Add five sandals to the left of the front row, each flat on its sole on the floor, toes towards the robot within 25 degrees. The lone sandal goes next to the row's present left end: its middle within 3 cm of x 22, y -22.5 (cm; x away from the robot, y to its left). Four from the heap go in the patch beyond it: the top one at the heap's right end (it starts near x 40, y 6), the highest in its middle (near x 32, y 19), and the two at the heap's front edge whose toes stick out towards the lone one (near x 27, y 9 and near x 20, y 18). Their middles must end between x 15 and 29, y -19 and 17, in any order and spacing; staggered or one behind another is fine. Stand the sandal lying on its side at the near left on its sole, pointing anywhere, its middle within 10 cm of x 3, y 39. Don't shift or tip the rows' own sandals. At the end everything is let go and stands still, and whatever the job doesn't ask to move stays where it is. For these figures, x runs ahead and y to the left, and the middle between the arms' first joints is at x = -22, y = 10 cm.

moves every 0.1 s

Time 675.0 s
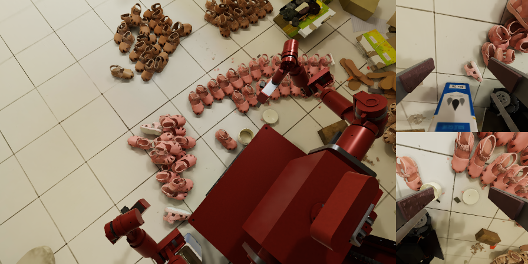C575 R583748359501600497565501576094e628720359 L434744223498600503568499573094e464718190

R496502498e498500499
R484507494502502501500e493502497 L498499498
R470514486503503502500e485503494 L498499498
R459520477504504502500e479503492 L498499499
R451523470505504503500e474502490 L499500499
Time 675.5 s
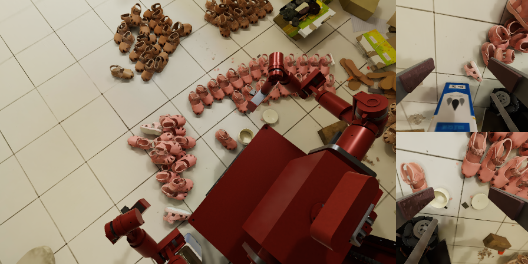C575 R570756351500600502568498573094e620721356 L434744223498600503568499573094e464718190

R448525464506503505500e471502488
R449527459506503506500e471501487
R452527455506502506500e470499487
R458525456506501507500e471497487
R465523459505501507500e476497488
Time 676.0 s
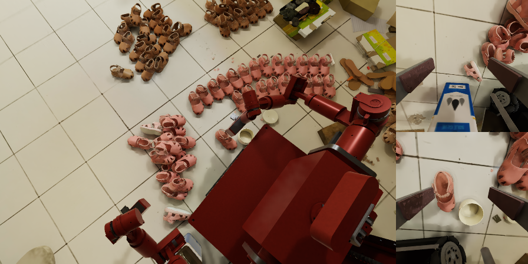C575 R545770328490599514571497570094e606720350 L434744223498600503568499573094e464718190

R472519465504501507500e479497489
R479514474502500506500e485497492
R488508485501500504500e492498495
R494502495e497500498
R497500499
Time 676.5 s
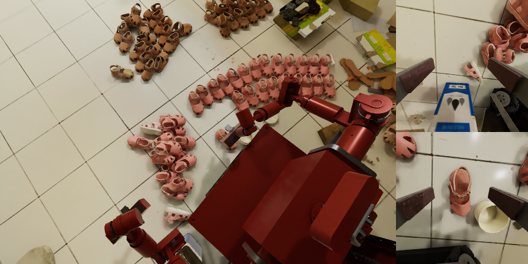C575 R539776319484597518571499570094e600719347 L434744223498600503568499573094e464718190

R498499500
R498499500
R498499500
R498500500
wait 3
R498505501500500499488
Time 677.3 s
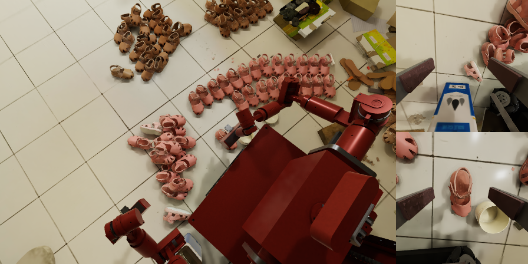C575 R538776320484597518572499569090e600720347 L434744223498600503568499573094e464718190

R497511502500499499488
R497513503499499500495e509513489
R497511503e510515486
R498512501499500499493
R498513502500499499494
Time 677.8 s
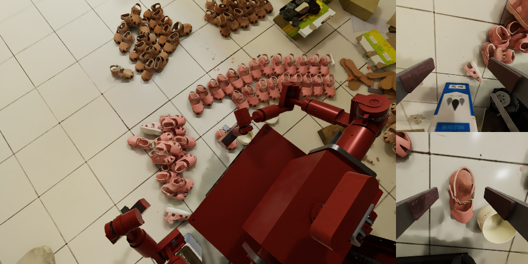C575 R536782321484597517571500570078e603724343 L434744223498600503568499573094e464718190

R498514503
R497513502e507510490
R498512502e508511488
R498513502
R499510501
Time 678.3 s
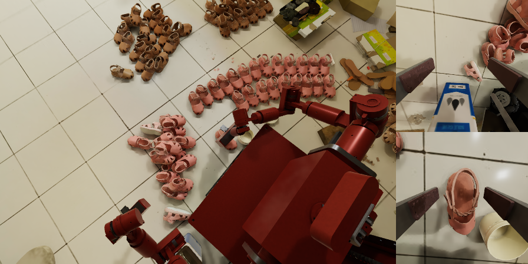C575 R534788322484597517571499570078e605727340 L434744223498600503568499573094e464718190

R499504500500499500460
R500501500500499500460
R500500501500500500460e503503497
R500500500500500500460e502503496
R500500499500500500460
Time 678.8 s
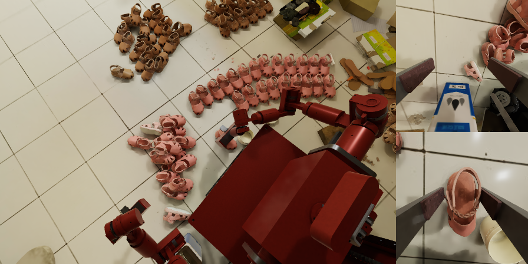C575 R534789322484597517570500571058e605727339 L434744223498600503568499573094e464718190

R500500500500500500460
R501492500
R501483500
R495479506
R489477512500502500490
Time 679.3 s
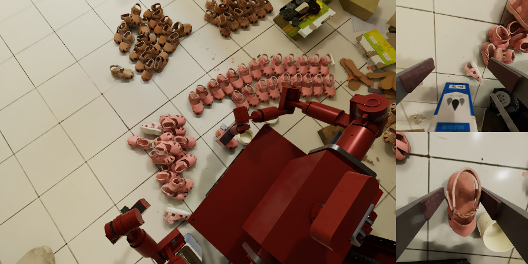C575 R533782324484597517571499571058e603726340 L434744223498600503568499573094e464718190

R488483512
R490489511
R495495506
R498499501
hold
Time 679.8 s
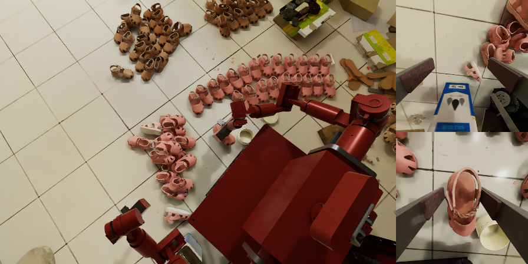C575 R530778327484597517572499570058e601722343 L434744223498600503568499573094e464718190

hold
hold
R504500526500503500490e510500510
R516497584500507500490e531496531
R530492625501511501490e547492543
R531490603501510501490e539491533
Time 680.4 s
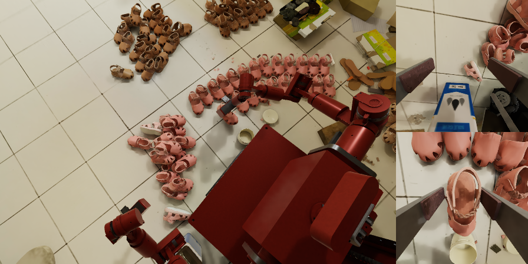C575 R538776363486597519578499562058e612721353 L434744223498600503568499573094e464718190

R516494544501504500490e517495514
R502499507
hold
hold
hold
R500506500
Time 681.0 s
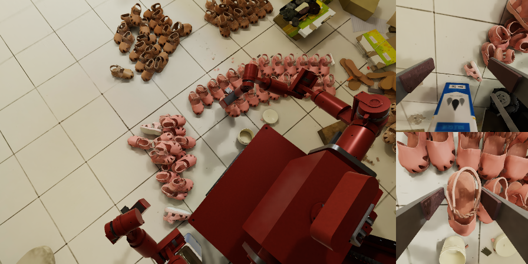C575 R541775369486597520579499561057e616720356 L434744223498600503568499573094e464718190

R500512500
R500513500500501501490
R500513499
R501513499
R501513500
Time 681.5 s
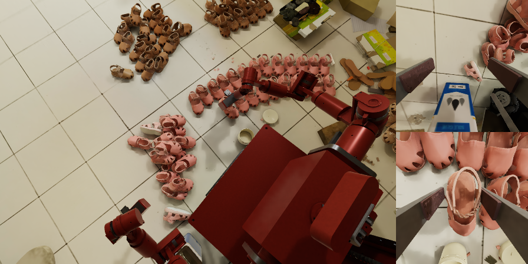C575 R540782369485597520580500560057e617722355 L434744223498600503568499573094e464718190

R500513500
R500512500
R500511500
R500506500499500500522
R500501500499500500522
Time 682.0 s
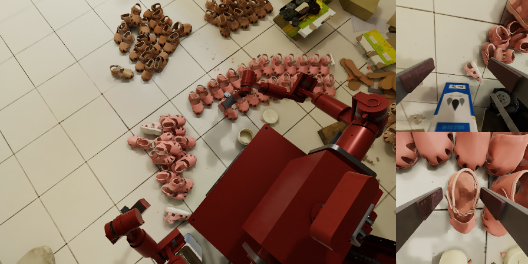C575 R540787369485597519580500560071e618723353 L434744223498600503568499573094e464718190

R500500500500500500515
hold
hold
hold
R502489498
R503477496
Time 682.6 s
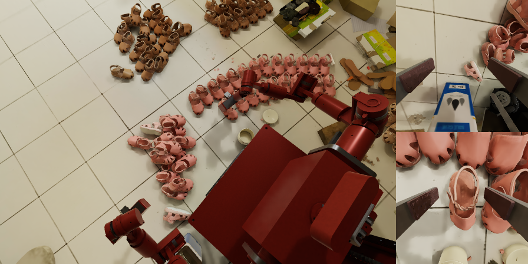C575 R541786368485597519579500561079e618723353 L434744223498600503568499573094e464718190

R502471497503495501500
R502468499506490502500
R501477500506491502500
R500487501505494502500
R500494500502497501500
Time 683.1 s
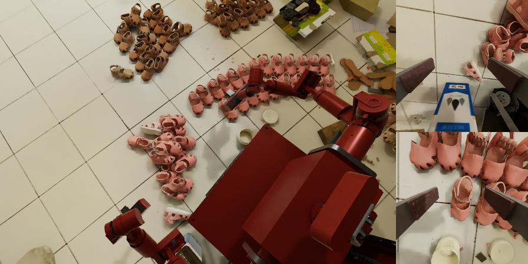C575 R541772367479595524571498570079e620721357 L434744223498600503568499573094e464718190

hold
hold
hold
R494501499501498501500e497501498
R475503494503493503500e488501494
R452504487505487504500e475501489
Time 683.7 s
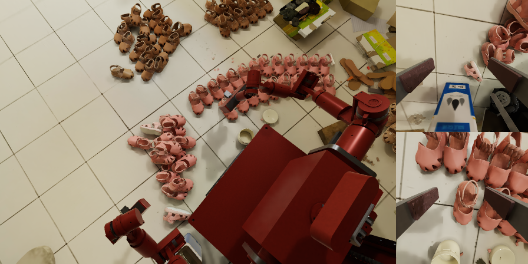C575 R537773366477594525568497573079e619721356 L434744223498600503568499573094e464718190

R434502480508482506500e464500483
R421499473512478508500e459498478
R415496465515474508500e456496473
R414491459518472508500e455493470
R418486455520473508500e458491468
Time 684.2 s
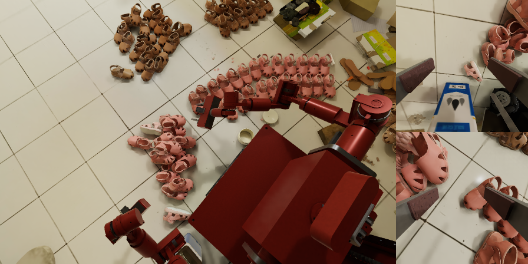C575 R495772352452582532531482593079e597719344 L434744223498600503568499573094e464718190

R428482454519474507500e463490469
R440481456517477507500e471491472
R457483464514483506500e479492478
R476490477509490503500e487495486
R491496492503497501500e495498494
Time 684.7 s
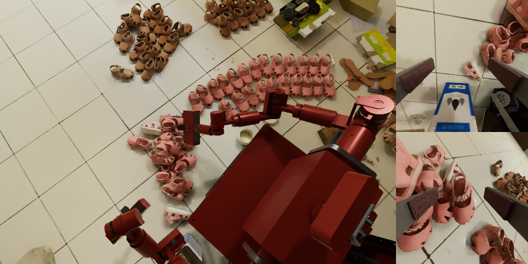C575 R467764332432566532500457590079e583715331 L434744223498600503568499573094e464718190

R498499499
hold
hold
hold
R498505502500499500495
R495510504500498500495
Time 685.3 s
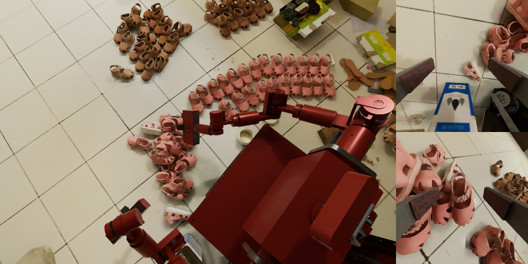C575 R466766333432566531499456590076e582715330 L434744223498600503568499573094e464718190

R494511504500498500500
R495508503e502508487
R494508503501499500500e501508484
R493511502
R493511504
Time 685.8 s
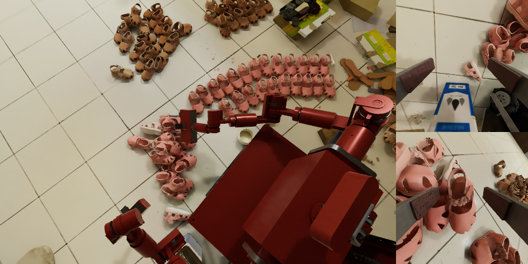C575 R462771335431566531498455590075e581716326 L434744223498600503568499573094e464718190

R493508503500499500500
R492507503
R491508503
R493505501
R497502500500500500460
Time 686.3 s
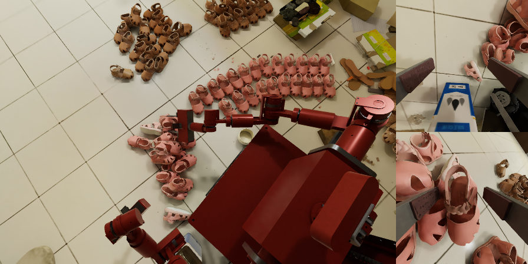C575 R459775337431566530497456590067e578714323 L434744223498600503568499573094e464718190

R499500500500500500460e501503496
R500500500500500500460e502503496
R500500500499500500460
R500500500500500500460
R500500500500500500460
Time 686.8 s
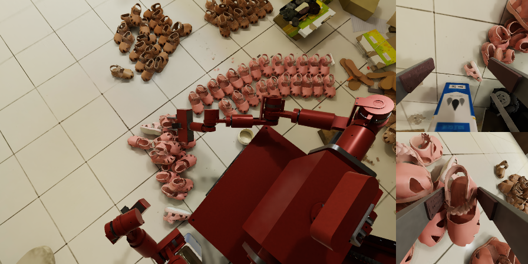C575 R458774337431566530497455589052e578714323 L434744223498600503568499573094e464718190

R501490499
R503480499
R515475497496505500490
R525473495493509500490
R528474495492510500490
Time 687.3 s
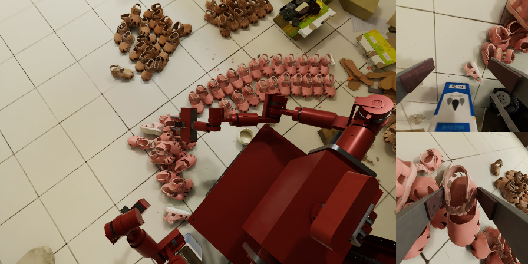C575 R465762334433568531504462592052e582716326 L434744223498600503568499573094e464718190

R530478496492511499490
R523484496494508499490
R516489497496506500490
R507494499498503500490
hold
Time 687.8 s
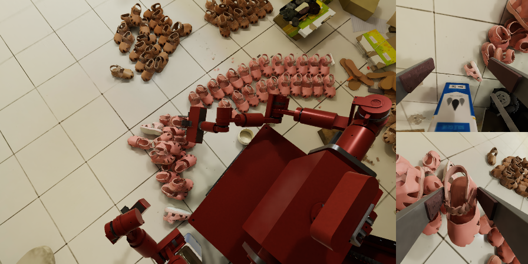C575 R474755332437571533515470594052e585719327 L434744223498600503568499573094e464718190

hold
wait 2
R506504504497502500490e505503503
R523515512490509500490e516511508
R546529521482518499490e531519513
R564537527478524498490e543524516
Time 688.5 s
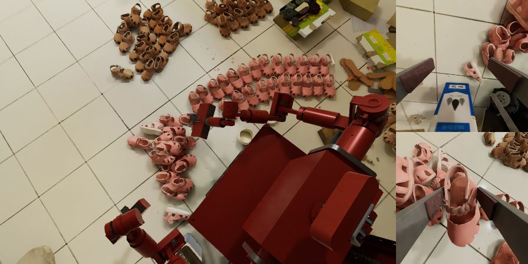C575 R488763338443577529533489594052e594724330 L434744223498600503568499573094e464718190

R576538529477527498490e552524516
R581535527479528497490e556522515
R577529523483525497490e553516512
R563520516488520497490e544511509
R540512509493512498490e527505504
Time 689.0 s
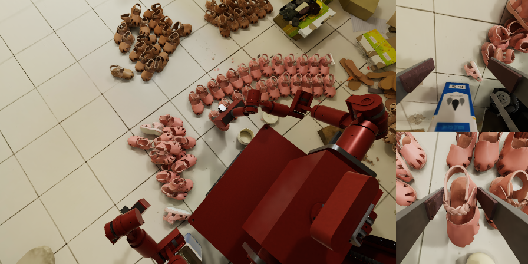C575 R526779349460588524571513569052e619734336 L434744223498600503568499573094e464718190

R514504503498504500490e511502501
R502501501
hold
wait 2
R500506500
R500512500
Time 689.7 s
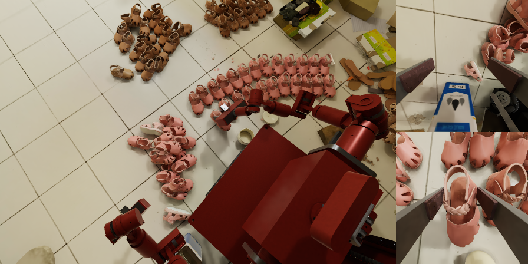C575 R527780350459588524572514568052e622734336 L434744223498600503568499573094e464718190

R501512500500500499490
R501512500
R500511500
R500510499
R500509500
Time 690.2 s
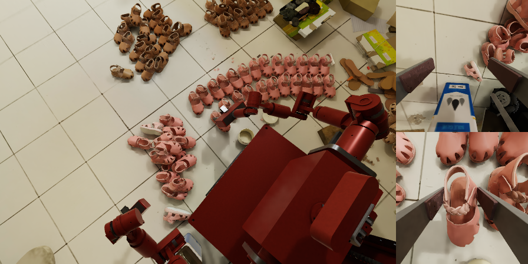C575 R527786350460588525572514568052e623735335 L434744223498600503568499573094e464718190

R500505500499499500522
R500501500500500500522
R500500500500500500515
hold
hold
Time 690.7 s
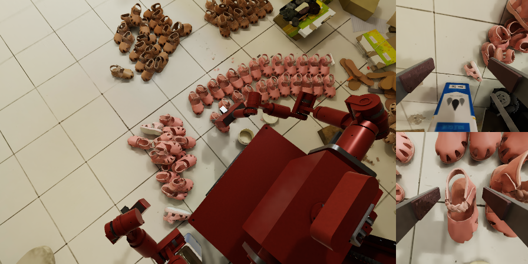C575 R527787350460588524572514568073e624735335 L434744223498600503568499573094e464718190

hold
R504491498
R507481496
R507471496501496500500
R506463496503491500500
R503465498504488501500
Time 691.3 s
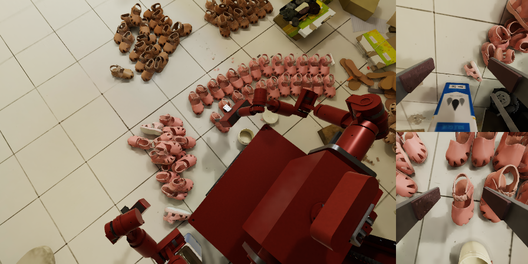C575 R530774347458588522565513575073e624734339 L434744223498600503568499573094e464718190

R501469500503487501500
R500476501502490500505
R499483501502493501505
R500492500501497501500
hold
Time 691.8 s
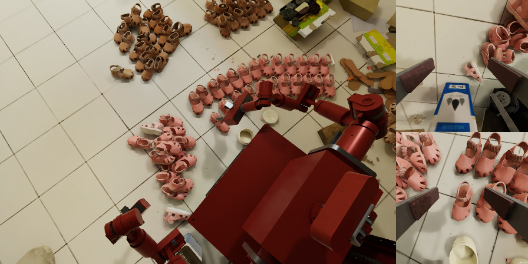C575 R531765347454587519554510583078e623731344 L434744223498600503568499573094e464718190

hold
hold
R494501494500496500500e495499500
R477504476500488500500e484498497
R458507453501479500500e470496493
R445509432502470501500e459493490
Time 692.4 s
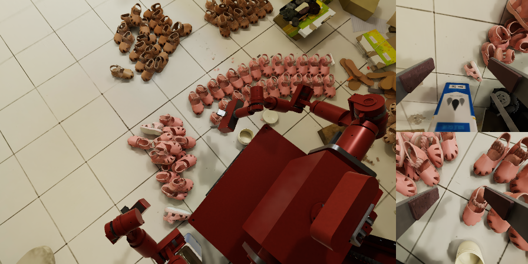C575 R518767333451587509533509594078e614729342 L434744223498600503568499573094e464718190

R440509418503464502500e453489486
R441508413506463503500e449484484
R446508416509463505500e449480482
R453507424511465506500e453478480
R461507438512470505500e458477480
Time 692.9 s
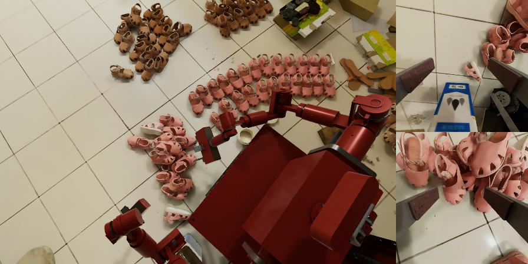C575 R489773291447584487465493594078e590720333 L434744223498600503568499573094e464718190

R469506453512476505500e466479481
R477502469510483505500e476483486
R486501483506490503500e487490492
R495500494502496501500e495496497
hold
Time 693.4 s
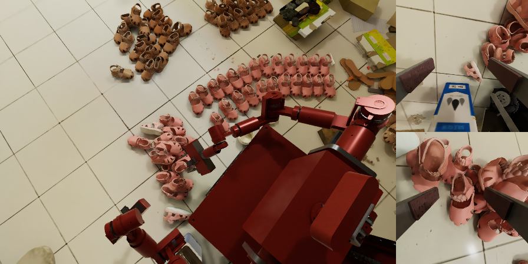C575 R481774279446583484446480582078e579713327 L434744223498600503568499573094e464718190

hold
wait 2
R498506499500501500500
R495511499501503500500
R495512499501503499500
R496510498e504511479
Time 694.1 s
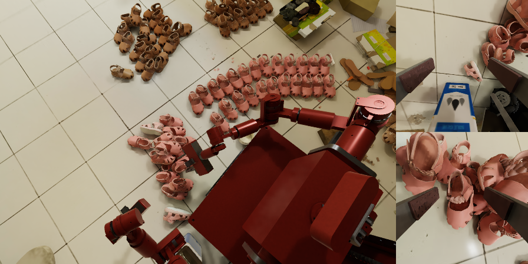C575 R478777280445583487448479583078e578714324 L434744223498600503568499573094e464718190

R495510499500501500500e506513477
R495512498500502499500
R494512498
R494510498500501500500
R494510498e502506480
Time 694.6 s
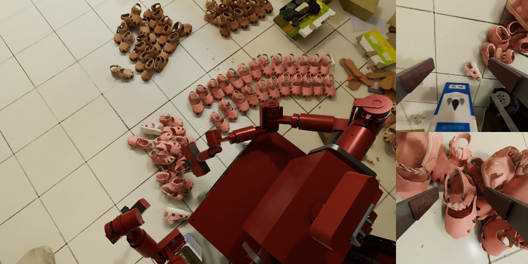C575 R476783279446583489450479584078e579716316 L434744223498600503568499573094e464718190

R493511498e502505478
R496509497
R498502499500500500460
R499499499500500500460
R500500500500500500460
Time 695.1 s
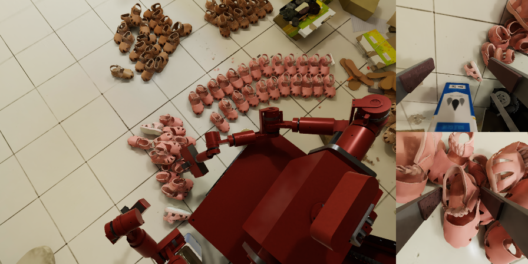C575 R474787278446584489450479584062e579717310 L434744223498600503568499573094e464718190

R500500500500500500460
R500500500500500500460
R500500500500500500460
R501491501
R502481501
